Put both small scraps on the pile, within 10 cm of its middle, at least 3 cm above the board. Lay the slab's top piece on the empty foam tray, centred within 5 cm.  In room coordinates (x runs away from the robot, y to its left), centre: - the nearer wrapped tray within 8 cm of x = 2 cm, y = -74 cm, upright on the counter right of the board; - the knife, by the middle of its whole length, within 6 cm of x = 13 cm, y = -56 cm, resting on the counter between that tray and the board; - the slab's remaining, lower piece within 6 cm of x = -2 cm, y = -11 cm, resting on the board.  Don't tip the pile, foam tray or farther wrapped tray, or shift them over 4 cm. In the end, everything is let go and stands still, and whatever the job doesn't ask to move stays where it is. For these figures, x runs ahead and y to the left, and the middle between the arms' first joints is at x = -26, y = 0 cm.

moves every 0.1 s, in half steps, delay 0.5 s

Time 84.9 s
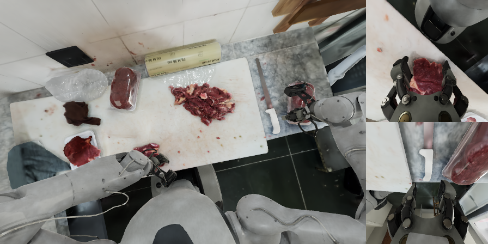C586 R619673268500600501597500525055e621591192 L471697208528594482439503421079e412571207

L500470500512502516490
L500466502512502516490
L500478502509502509490
L500494502
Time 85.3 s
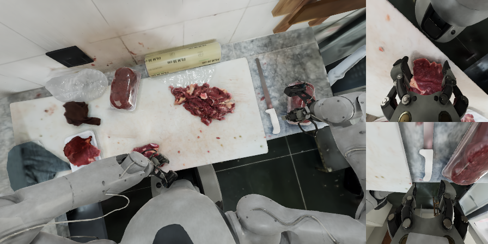C586 R619673268500600501597500525055e621591192 L471696209525596485440503420079e414568206

hold
hold
hold
L525500509502500504490
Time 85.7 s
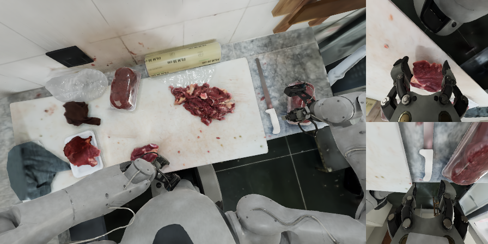C586 R619673268500600501597500525055e621591192 L471690209516598492440503420078e419562202

L550500518505500507490
L564502524507502509490
L562502522507502509490
L564502522505502509490
L564502522505500509490e554518519
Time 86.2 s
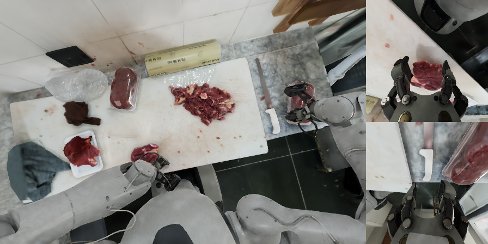C586 R619673268500600501597500525055e621591192 L471689209514599493440503420077e421561201

L566502524505500507490e544524521
L566502520503502504490
L566502520
L564502520
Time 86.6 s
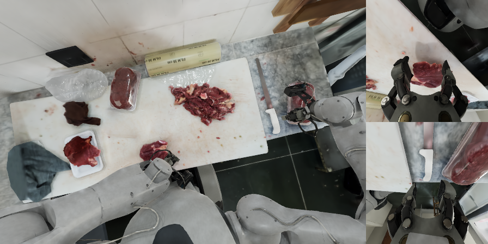C586 R619673268500600501597500525055e621591192 L483689214508600498440503420077e434561205

L564502522e516542530
L564502522e510550535
L543502507
L537504507
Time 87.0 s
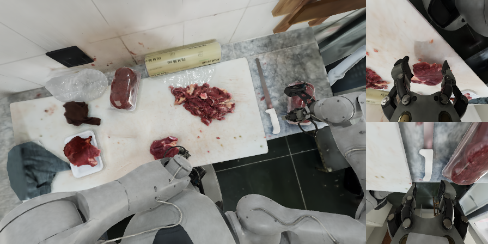C586 R619673268500600501597500525055e621591192 L496690218503600501440502420076e444565208

L539506511e509538521
L541506513e505544527
L526504503
L516512500
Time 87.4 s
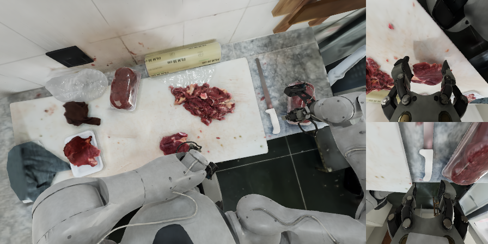C586 R619673268500600501597500525055e621591192 L507690223502600502439503421076e449572213

L510518501
L508520501e491540521
L508518503e483544524
L508514501
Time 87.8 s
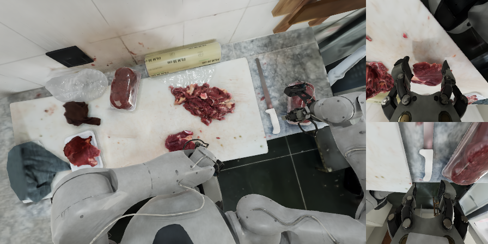C586 R619673268500600501597500525055e621591192 L514690225502600501439503420076e451578216

L508512501
L506510501
L504512500e490532515
L506512501e486538516
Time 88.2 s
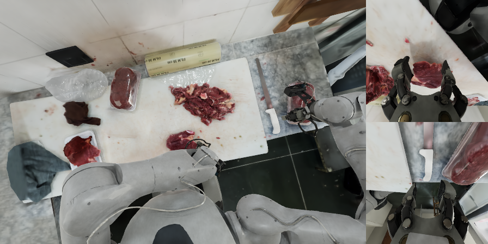C586 R619673268500600501597500525055e621591192 L516693226502600502439502421075e452582218

L506508501
L504504500
hold
hold
